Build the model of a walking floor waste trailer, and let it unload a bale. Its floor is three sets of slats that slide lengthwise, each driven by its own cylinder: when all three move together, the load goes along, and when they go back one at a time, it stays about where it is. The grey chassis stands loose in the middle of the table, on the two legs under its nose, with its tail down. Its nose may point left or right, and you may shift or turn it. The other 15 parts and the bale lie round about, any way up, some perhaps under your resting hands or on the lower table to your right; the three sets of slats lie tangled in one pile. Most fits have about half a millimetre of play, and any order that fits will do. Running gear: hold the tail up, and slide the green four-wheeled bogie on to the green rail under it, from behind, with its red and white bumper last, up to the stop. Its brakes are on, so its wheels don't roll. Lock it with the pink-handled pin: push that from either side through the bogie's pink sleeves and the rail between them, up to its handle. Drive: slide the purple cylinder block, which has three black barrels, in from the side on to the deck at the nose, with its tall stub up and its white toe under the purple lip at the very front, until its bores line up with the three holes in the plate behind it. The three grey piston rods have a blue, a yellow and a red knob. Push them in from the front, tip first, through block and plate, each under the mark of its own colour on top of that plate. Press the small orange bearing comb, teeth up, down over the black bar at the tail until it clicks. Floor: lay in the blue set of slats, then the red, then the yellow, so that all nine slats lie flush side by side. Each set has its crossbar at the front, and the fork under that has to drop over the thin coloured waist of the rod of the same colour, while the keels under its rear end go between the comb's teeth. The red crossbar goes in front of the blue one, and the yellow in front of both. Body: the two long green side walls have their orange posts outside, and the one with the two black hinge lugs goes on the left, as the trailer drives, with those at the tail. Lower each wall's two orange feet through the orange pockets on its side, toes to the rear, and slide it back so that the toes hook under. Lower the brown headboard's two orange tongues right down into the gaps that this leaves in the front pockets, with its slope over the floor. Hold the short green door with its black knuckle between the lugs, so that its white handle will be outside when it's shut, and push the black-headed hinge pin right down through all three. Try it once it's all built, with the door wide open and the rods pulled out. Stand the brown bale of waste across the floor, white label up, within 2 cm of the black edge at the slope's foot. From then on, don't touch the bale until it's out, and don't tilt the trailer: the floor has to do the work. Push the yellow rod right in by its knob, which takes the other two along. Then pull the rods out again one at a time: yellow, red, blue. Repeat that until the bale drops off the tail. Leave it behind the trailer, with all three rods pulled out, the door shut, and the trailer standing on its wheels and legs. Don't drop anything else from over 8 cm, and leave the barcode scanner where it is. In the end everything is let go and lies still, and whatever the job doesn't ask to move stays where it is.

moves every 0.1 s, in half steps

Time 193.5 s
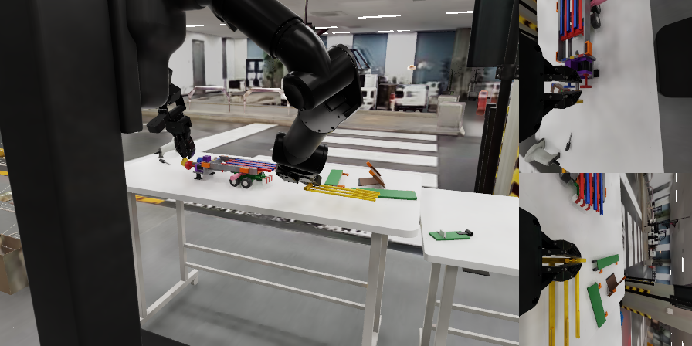C516 R543590539541550576588501453012e524506423 L430584600516594530412500547019e345496560

R503496501
R504496502
R504496502
R504496502
R503496501
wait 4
R489476509499500505490 L513476495501500497500
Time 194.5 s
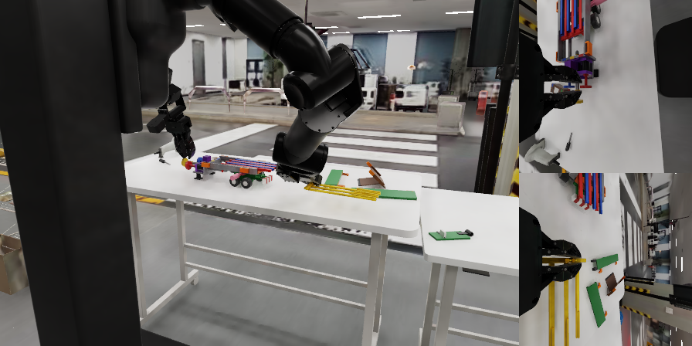C516 R543589539541551576588501452012e525505423 L430583600516594530411500546019e345496560

R481452519499502510490 L524452490500500493500
R466430541499502529490 L565444484503508470500
R452428552497504549490 L591450481505514453500
R447418564496500556490 L598456465505518446523
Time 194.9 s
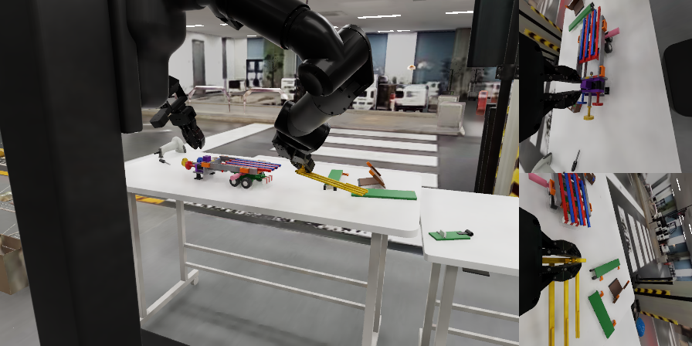C516 R536578546528563572583522449012e532499425 L444572597540587530417520552021e341495559

R444418566495498559490 L599456459505522441523
R441420565497498558490 L590450448506526440540
R439422565497498558490e515502537 L581446445508526444530
R437428559498496559490 L572440434509530445539
